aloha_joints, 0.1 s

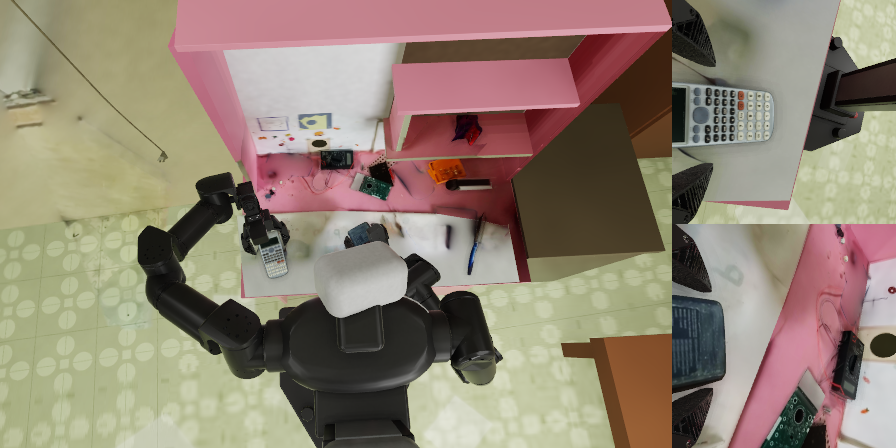R joints 16 -20 25 -125 -16 45 -10, 384 -61 -1, 70 32 -63, 41 -91 -1, 92. L joints -65 54 -87 -82 0 -47 -85, 307 241 58, -45 -12 -88, -26 97 0, 92. Camera -10 46 1345, 30 -2 -95, -6 -100 0
[-1.128, 0.945, -1.520, -1.429, 0.003, -0.825, -1.482, 1.00, 0.277, -0.354, 0.442, -2.177, -0.272, 0.781, -0.170, 1.00]

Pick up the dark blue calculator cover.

[-1.133, 0.952, -1.518, -1.438, 0.009, -0.819, -1.487, 1.00, 0.277, -0.357, 0.444, -2.178, -0.277, 0.780, -0.175, 0.94]
